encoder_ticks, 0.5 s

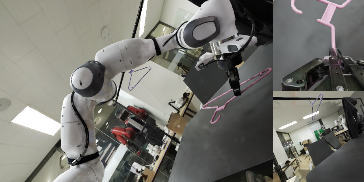R joints -36 51 -5 -84 30 97 29, 501 -266 94, -12 67 -73, 99 12 -6, 6. Camera -53 -562 327, 68 71 19, 48 -23 -85
1643,2630,1991,1096,2384,3156,2384,6

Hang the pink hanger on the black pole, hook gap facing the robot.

1616,2650,2028,1251,2528,2900,2696,0
